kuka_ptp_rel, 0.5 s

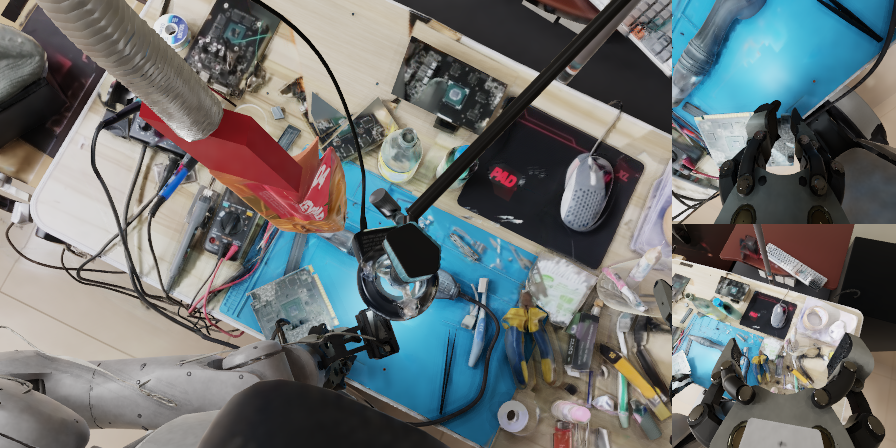R joints -77 -52 110 -125 -37 -5 79, 457 -332 328, 78 25 -58, 30 -95 -1, 121. L joints 86 -65 -32 -126 86 16 -74, 211 10 64, 34 -29 -89, -70 -72 -3, 13. Camera 217 29 1153, 14 7 -99, 43 -90 0

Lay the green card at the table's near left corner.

L: PTP_REL {A1 1.27, A2 30.99, A3 -14.15, A4 -10.26, A5 -27.80, A6 -30.41, A7 25.08}
L: GRIP(0.0)
